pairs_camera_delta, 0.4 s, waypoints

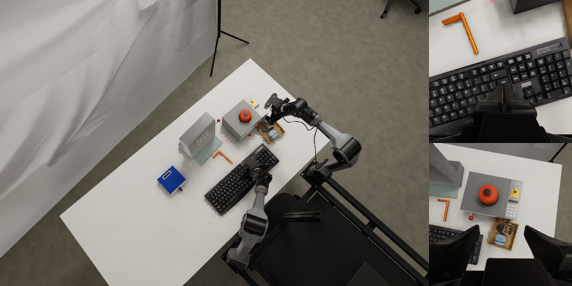R 280 -150 1309, -32 0 95, 61 -76 21, 82. L 190 144 1395, -13 -3 99, 91 -41 11, 0. Camera 1434, -1 -28 -96

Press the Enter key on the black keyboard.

R: position x=+0 y=+0 z=+0 rotation rx=+0.1 ry=-0.1 rz=+0.0 grip=+1 | L: position x=+5 y=-5 z=+3 rotation rx=+0.6 ry=-0.5 rz=-0.1
